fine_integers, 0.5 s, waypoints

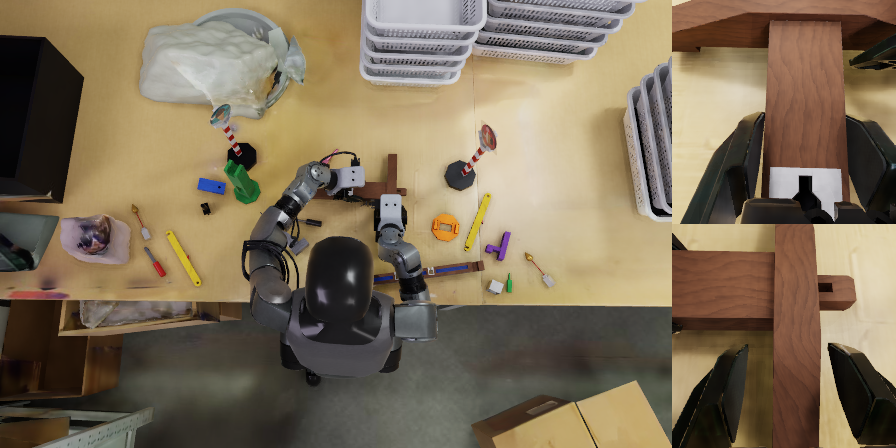R 293 -97 37, 73 -1 -68, 5 -100 7, 49. L 332 -20 37, 3 -74 -67, -100 -5 1, 44. Camera -48 9 1340, 21 2 -98, 10 -100 0
29333,-9742,3696,28400,1128,12357,4850,33212,-2047,3743,17743,-16832,7825,4397

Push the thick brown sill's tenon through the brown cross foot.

26623,-9927,5607,28394,1136,12054,4972,33205,-2046,3733,17743,-16835,7821,0
